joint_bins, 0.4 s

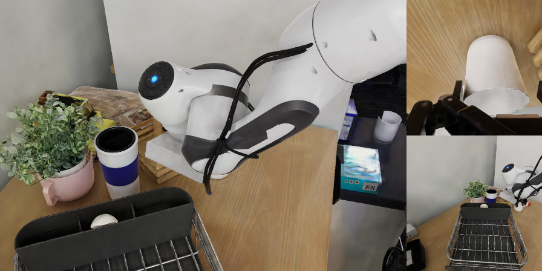R joints 14 49 -28 -92 -13 129 110, 638 -221 67, -17 -50 -85, 94 -33 0, 88. Camera 477 502 736, 19 -74 -64, -97 -25 0

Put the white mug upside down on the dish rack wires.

125 132 129 129 128 132 128 255
